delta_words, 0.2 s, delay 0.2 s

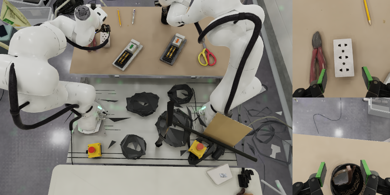R 117 869 1019, 7 75 66, 99 -15 7, 66. L -305 866 775, -3 88 47, 100 0 7, 70. Camera 987, -2 94 35, 100 2 0

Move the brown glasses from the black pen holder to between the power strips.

R right 1 up 1 near 1 tipaway 0 close 39 L right 0 open 1
